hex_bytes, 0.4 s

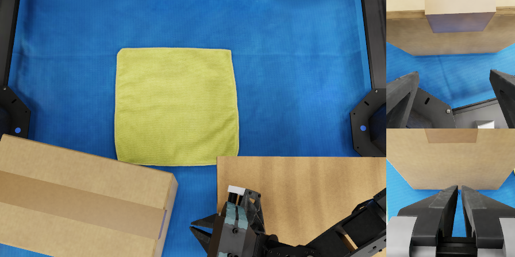R 10 607 -28, -74 64 20, 23 -3 97, 2. L -386 602 62, 59 79 -15, -24 0 -97, 67. Camera 625, 0 97 23, 100 0 0

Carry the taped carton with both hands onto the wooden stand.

89E7E393C8127EB7FAFAC8ED8178A8800800800000
